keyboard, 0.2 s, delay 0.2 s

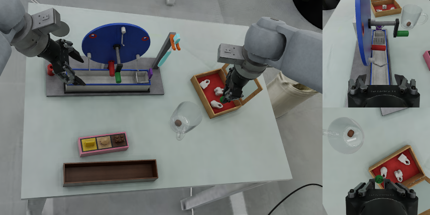R 452 787 461, 15 99 3, 11 -5 99, 20. L 33 808 486, 63 76 12, 18 1 -98, 72. Camera 880, 28 86 44, 95 -31 0

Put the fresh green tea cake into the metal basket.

R> a48 r2 w5 i2 q3 j2 x14
